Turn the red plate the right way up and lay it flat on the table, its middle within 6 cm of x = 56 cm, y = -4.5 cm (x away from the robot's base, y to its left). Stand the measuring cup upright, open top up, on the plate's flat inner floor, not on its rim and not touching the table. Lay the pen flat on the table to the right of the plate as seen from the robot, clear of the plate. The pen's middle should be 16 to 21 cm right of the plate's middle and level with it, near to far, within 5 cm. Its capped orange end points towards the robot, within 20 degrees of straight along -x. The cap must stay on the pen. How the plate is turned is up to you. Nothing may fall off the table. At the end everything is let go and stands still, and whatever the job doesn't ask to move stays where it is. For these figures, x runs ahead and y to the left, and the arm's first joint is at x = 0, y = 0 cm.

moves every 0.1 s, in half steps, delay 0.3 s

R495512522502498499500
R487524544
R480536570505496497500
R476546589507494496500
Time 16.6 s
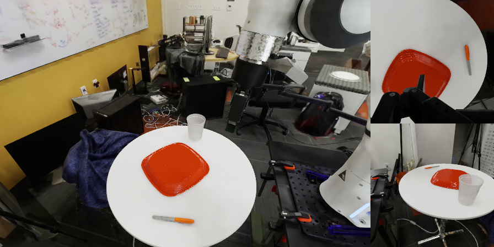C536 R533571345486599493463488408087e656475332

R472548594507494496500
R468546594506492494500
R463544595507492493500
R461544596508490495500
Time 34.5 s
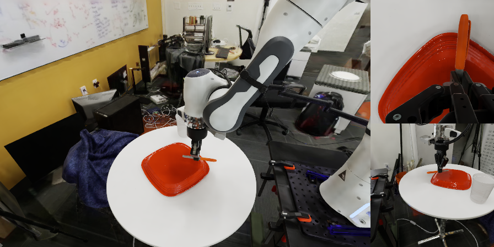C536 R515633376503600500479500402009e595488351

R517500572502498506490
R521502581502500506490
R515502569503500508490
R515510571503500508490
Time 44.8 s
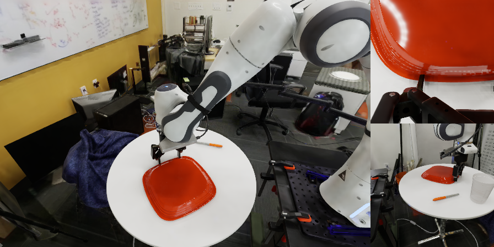C536 R486650384499600500409499459087e572511350

R582492410500524496500
R581492411500522496500
R577492416500522496500
R566492436500518496500
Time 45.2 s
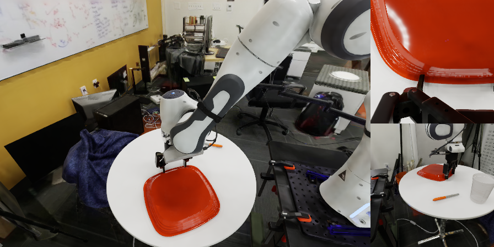C536 R493650371499600500405499468087e575505344

R562492444500516496500
R556492455501514497500
R553492457501514497500
R551492458500512496500
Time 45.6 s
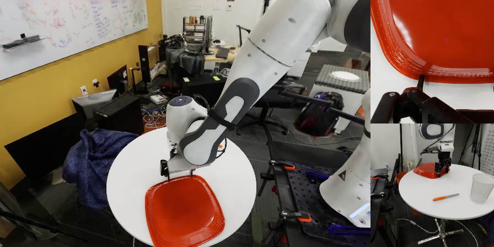C536 R498650362499600500403499474087e577502339

R548492460500512496500
R544492465500510496500
R542492469501510497500
R540490470501510497500
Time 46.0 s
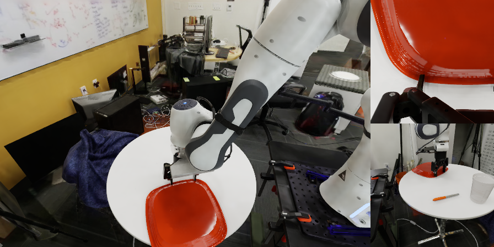C536 R501650358499600500403499477087e578500337

R540492470501510497500
R538492471501508497500
R536492475501508497500
R535492480500506496500
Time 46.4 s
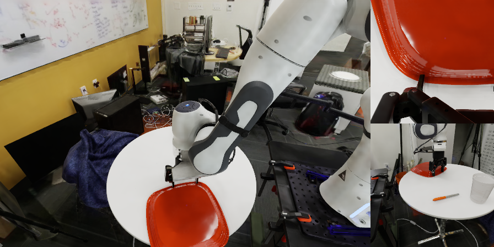C536 R503650355499600500402499480087e579499336

R532492484500506496500
R531492485500506496500
R531490485500506496500
R531490485500506496500
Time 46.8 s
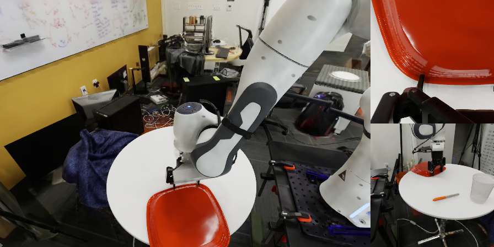C536 R504650354499600500402499481087e580499335

R531490485500506496500
R529490486500506496500
R529490486500504496500
R527490487
R522490490
R521490492
R519490493
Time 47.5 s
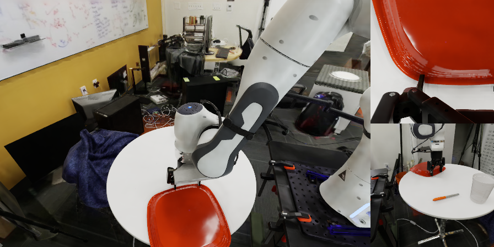C536 R505650353500600500402500482087e580498335

R519490493
R519490493
R519490493
R517490494
R511490495
R503490498
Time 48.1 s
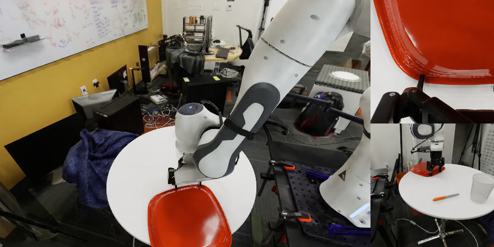C536 R506650353500600500402500482087e581498335

R500492500
R498492501
R497494502
R497494502
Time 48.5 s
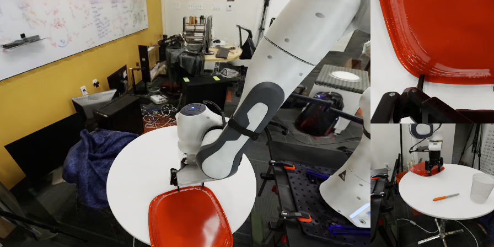C536 R508650352501600500402501483087e581497334

R497494502
R496494500
R496494500
R496494500
R496494500
R497494502
R498496501
R498496501
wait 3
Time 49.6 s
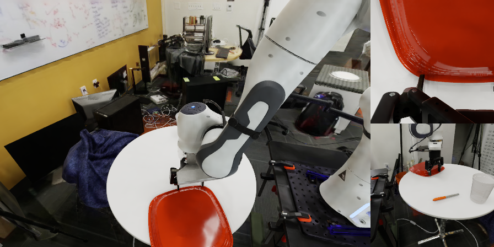C536 R507649352500600500401500483087e582497334

R499474503
R499448503502498496500
R502416489512488490500
R505394471521480482500
R511394436528472477500
R514404410533468477500
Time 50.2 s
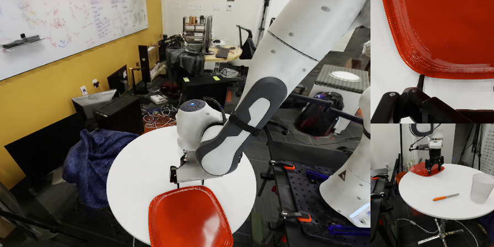C536 R508644353502600501402503482087e585494332

R517430404532470480500
R515452412531472482500
R513468423531474485500
R502482458522482490500
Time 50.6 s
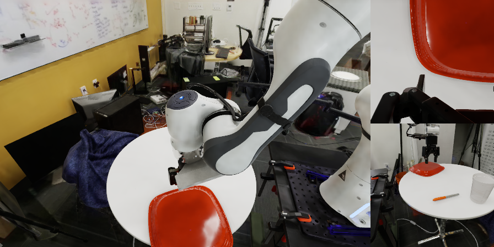C536 R511629339513598516407518469087e593489326

R500486460521482492500
R500488452522478490500
R502488437526476488500
R503494420529472489500
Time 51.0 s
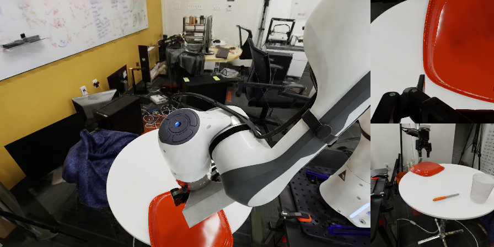C536 R515625327518594528412528462087e596487319

R502502411530472488500
R498510418529472489500
R494518421530472488500
R490524421532470487500
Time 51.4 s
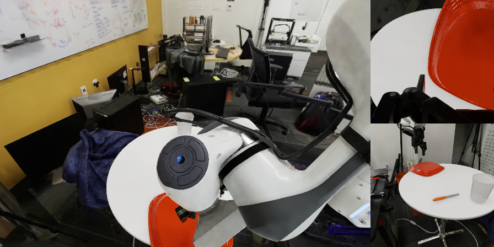C536 R519621316520589540419538455087e598488314

R486526433529474489500
R484534430532470487500
R484538427535468485500
R481536444527474487500
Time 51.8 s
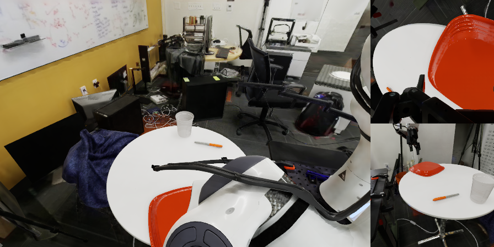C536 R523621305519583552427548451087e597491306

R478544440529472486500
R478548440532468484500
R476554440538464481500
R475562435538460478500
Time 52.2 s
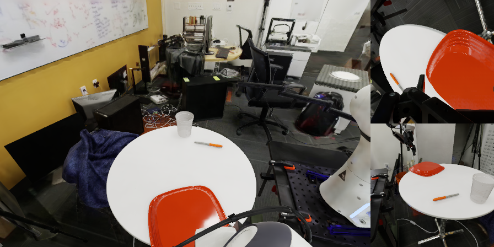C536 R525623295517573566437559450087e595498297

R472570442540460477500
R469574451540460474500
R465576463540462474500
R462576470540462474500
